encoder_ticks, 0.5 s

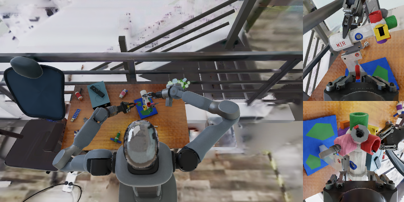R joints -141 -42 94 99 -35 25 -3, 529 0 188, 27 75 -61, -24 66 71, 46. L joints 49 -38 -6 -109 -16 13 38, 492 83 131, 49 -75 -46, -86 -32 -39, 11. Camera -157 -35 1370, 48 -1 -88, -2 -100 0
443,1575,3122,3173,1655,2335,2011,46,2601,1618,1980,803,1868,2192,2480,11

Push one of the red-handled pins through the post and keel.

428,1569,3118,3165,1642,2325,2023,0,2601,1618,1980,802,1868,2192,2480,0
